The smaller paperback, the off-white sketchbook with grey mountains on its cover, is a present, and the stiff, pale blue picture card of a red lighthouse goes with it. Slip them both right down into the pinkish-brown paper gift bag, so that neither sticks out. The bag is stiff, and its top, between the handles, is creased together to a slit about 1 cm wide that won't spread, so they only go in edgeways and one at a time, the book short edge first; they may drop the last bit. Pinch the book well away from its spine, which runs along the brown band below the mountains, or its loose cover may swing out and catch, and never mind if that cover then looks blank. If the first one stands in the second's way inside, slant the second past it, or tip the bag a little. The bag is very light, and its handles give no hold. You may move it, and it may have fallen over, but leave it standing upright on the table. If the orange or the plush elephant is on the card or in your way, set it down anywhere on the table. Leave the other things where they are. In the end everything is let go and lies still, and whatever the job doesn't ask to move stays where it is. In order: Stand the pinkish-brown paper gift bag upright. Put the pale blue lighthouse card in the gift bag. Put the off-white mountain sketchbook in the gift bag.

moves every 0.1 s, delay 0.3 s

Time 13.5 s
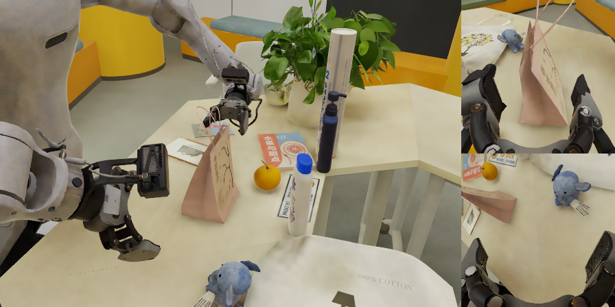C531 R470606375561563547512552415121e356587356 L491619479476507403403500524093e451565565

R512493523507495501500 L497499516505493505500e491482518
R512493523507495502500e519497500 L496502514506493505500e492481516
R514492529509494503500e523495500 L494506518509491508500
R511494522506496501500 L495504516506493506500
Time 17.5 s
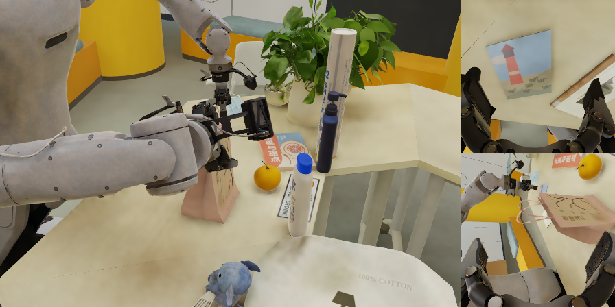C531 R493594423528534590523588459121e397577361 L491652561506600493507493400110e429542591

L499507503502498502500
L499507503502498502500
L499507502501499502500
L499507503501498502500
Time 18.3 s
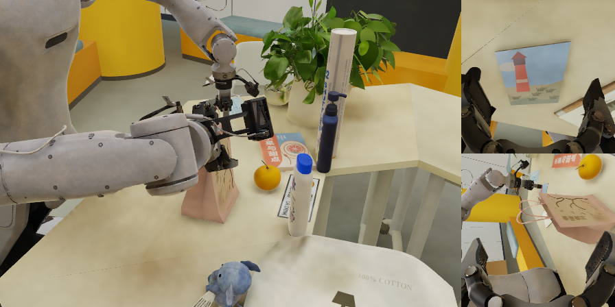C531 R493594423528534590523588459121e397576360 L491658565501600499514499401110e433545588

hold
hold
hold
hold
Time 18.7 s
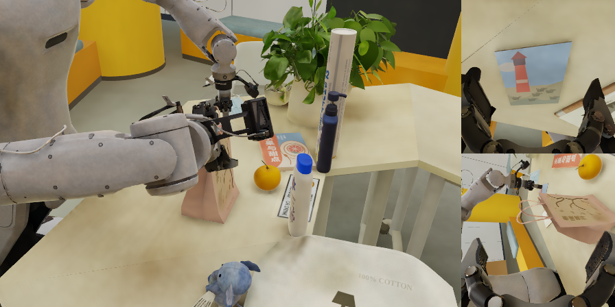C531 R493594423528534590523588459121e397576360 L491659565500600500515499401110e433546588

hold
hold
hold
L500503501
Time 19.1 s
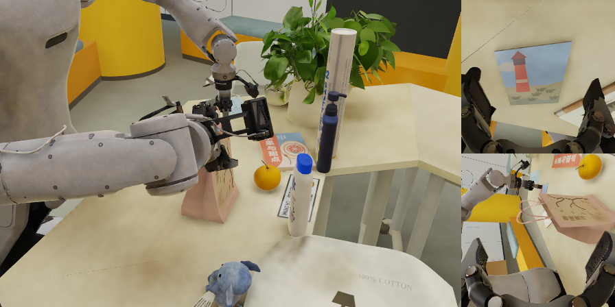C531 R493594423528534590523588459121e397576360 L491659565500600499515499401110e433546588

L499506501501501501500
L499507501
L498507501
L498508503
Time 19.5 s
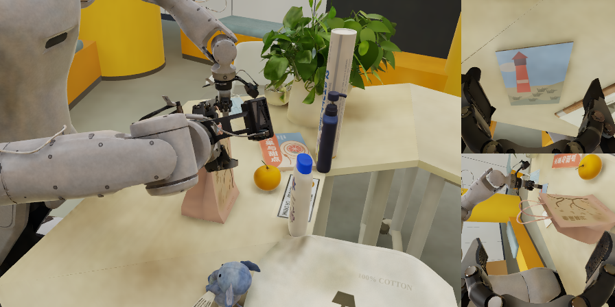C531 R493594423528534590523588459121e397576360 L491659565500600500515500401110e433547588

L498508502
L498508502499501500500
L498508502
L498508503
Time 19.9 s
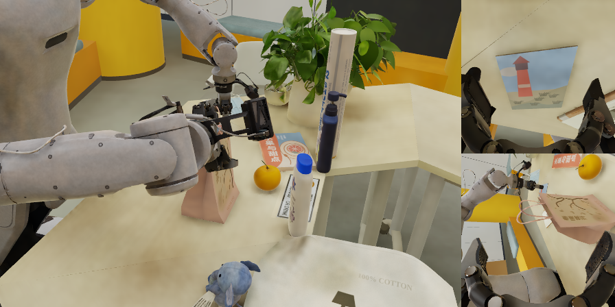C531 R493594423528534590523588459121e397576360 L491662566500600500514501401110e434548588

L498508501
L498508501
L498506501
L499506500
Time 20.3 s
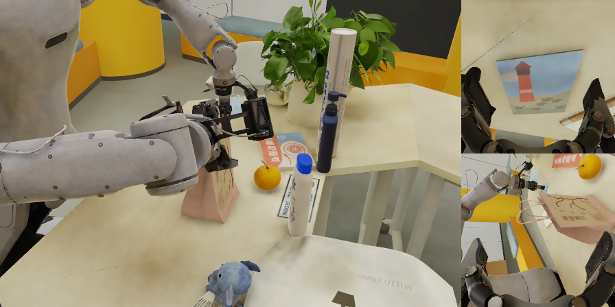C531 R493594423528534590523588459121e397576360 L491664567500600500513500401110e435549587

L499507500
L499506499
L499505500
L499504500
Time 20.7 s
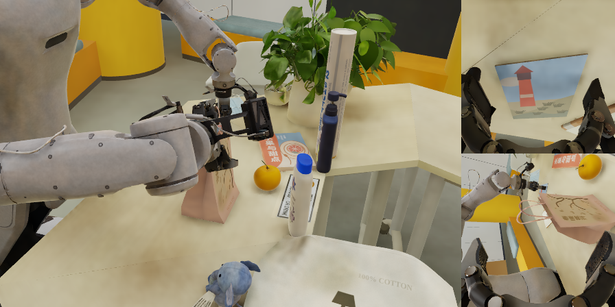C531 R493594423528534590523588459121e397576360 L491667567500600500513500401110e435550586

L499504500
L499503500
L499503499
L499504500
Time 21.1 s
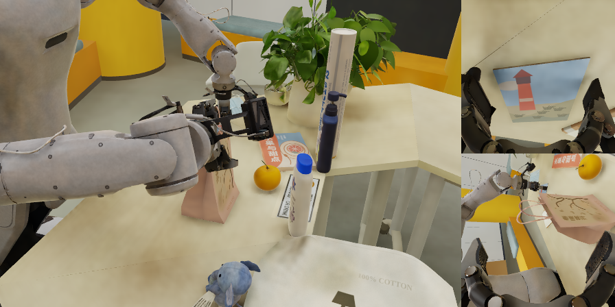C531 R493594423528534590523588459121e397576360 L490669567500600500513500401110e436551586

L499504499
L499503500
L500500500
hold
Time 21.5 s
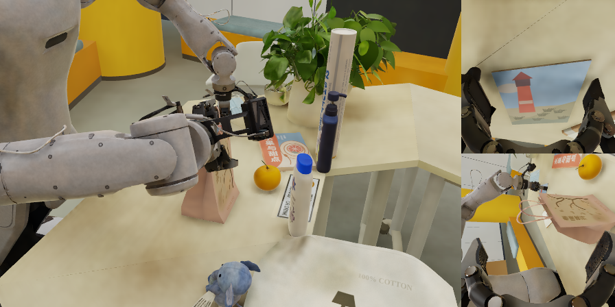C531 R493594423528534590523588459121e397576360 L490669567500600500513500401110e436551586

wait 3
L500499500
L500499500500500500460
L500499500500500500460
L500501496499500500460
L499500495499501500460
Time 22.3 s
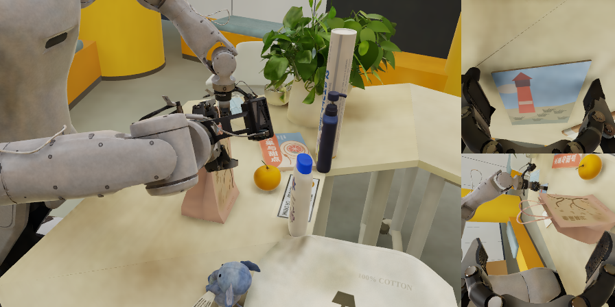C531 R493594423528534590523588459121e397576360 L491669568500600500514500401105e436551585

L499500496499501500460
L499500496499501500460
L499501497
L499501497
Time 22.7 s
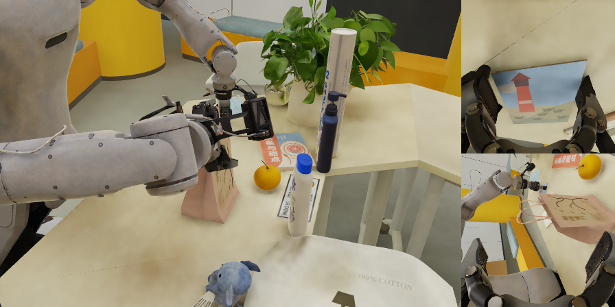C531 R493594423528534590523588459121e397576360 L491669568500600501514501401093e436551586

L499500497
L499501497
L499501497
L499500497
L499501497
L499501497
L499485496
L499470496
L505461488499504495490
L508460477498507492490
L508460464496511490490
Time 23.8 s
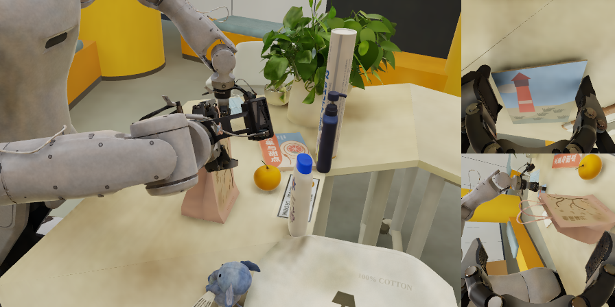C531 R493594423528534590523588459121e397576360 L489665567499600500513500401093e435549587

L509460459496513487490
L509460457496513486490
L508460457496513487490
L509460458496513487490
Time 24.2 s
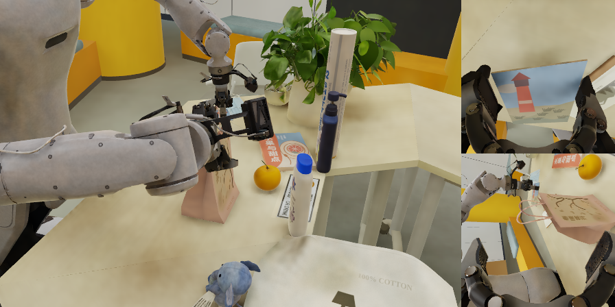C531 R493594423528534590523588459121e397576360 L492650557510599497500496400093e429543591

L509460458496514487490
L508459459496514487490
L508459458496513487490
L508459458496513487490
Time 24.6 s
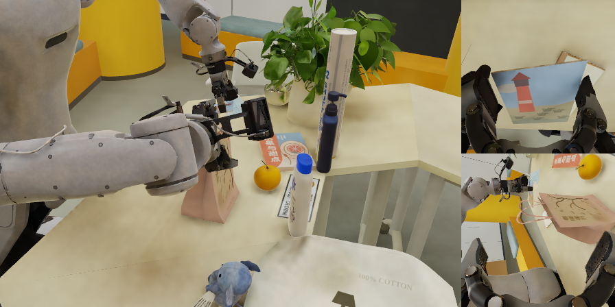C531 R493594423528534590523588459121e397576360 L494637542524596489482493402093e424539594

L508459458496514487490
L508460459496513486490
L508461459496512486490
L505464460495510486490
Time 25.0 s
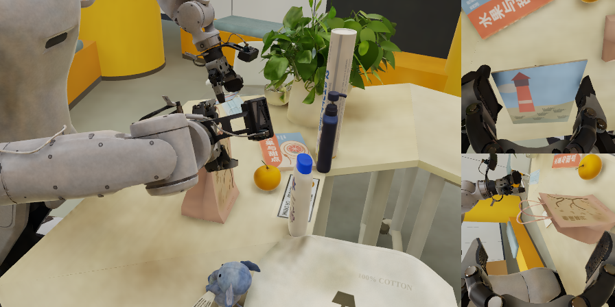C531 R493594423528534590523588459121e397576360 L497619523539589476459494409093e423537594

L504466462494508486490
L500470466494504486490
L500472468493502485490
L496476469491501485490
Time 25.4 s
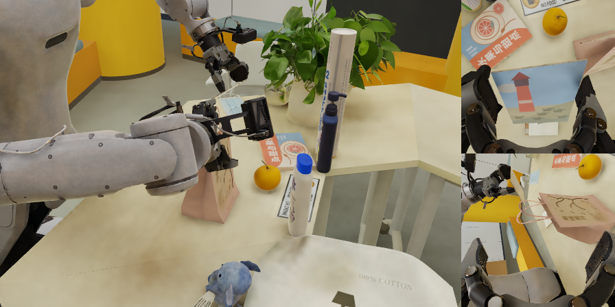C531 R493594423528534590523588459121e397576360 L500605507551578464445498417093e424537594

L494480472491498485490
L492484473491497486490
L491484473490498486490
L491485474491497486490
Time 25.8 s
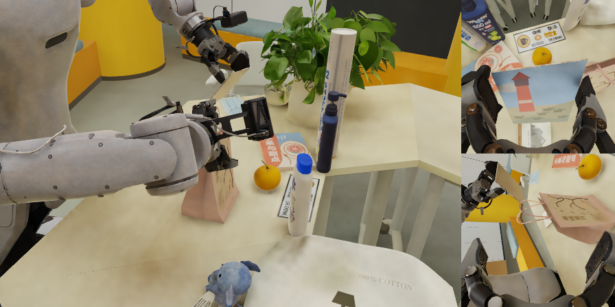C531 R493594423528534590523588459121e397576360 L501593495567559456445502417093e426538593

L491486474491497487490e518527488
L489487470491497487490e519538483
L492488473490494487490
L492495480494498494490
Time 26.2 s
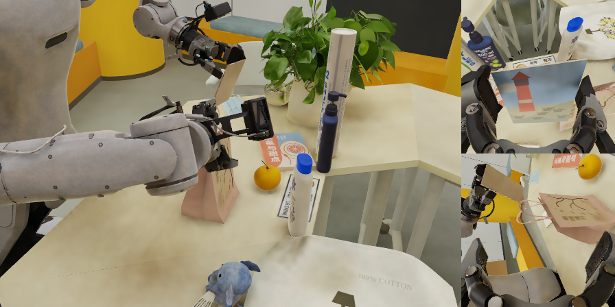C531 R493594423528534590523588459121e397576360 L499585485581536454450502413093e431544590

L495497484494491494490e469594469
L492499478494489493490e465596451
L490498474494490493490e470580446
L491499476495491495490e474561448
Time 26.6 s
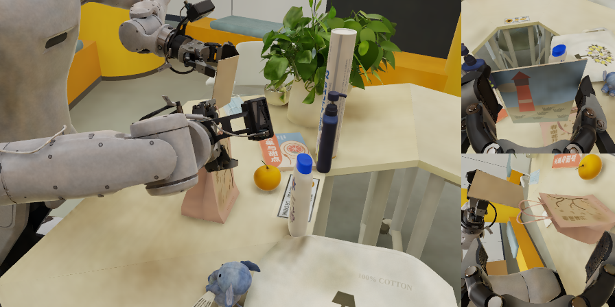C531 R493594423528534590523588459121e397576360 L496580474587518454453503412093e432567582

L492502479496493497490e480541457
L493502483497495498490
L494502487498497499490
L496500489498498499490e482517478
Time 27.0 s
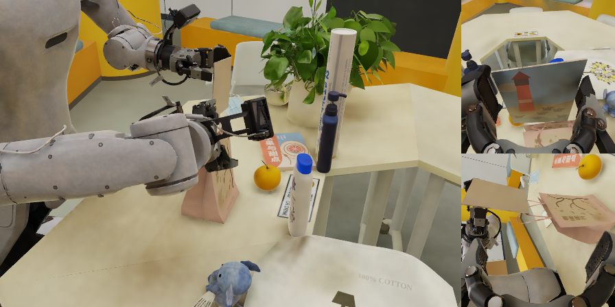C531 R493594423528534590523588459121e397576360 L493578465593506464464502407093e422593565

L498499492499498498490e475518478
L498502495499497499490
L498501495499497499490
L498501494499498500490e479511481
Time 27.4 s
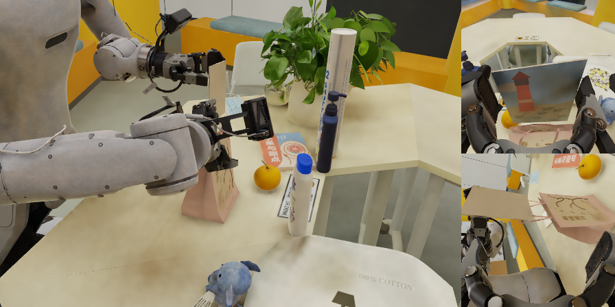C531 R493594423528534590523588459121e397576360 L491578460595503468468501405093e417601555

L498501494499498500490e473512480
hold
hold
L501499502
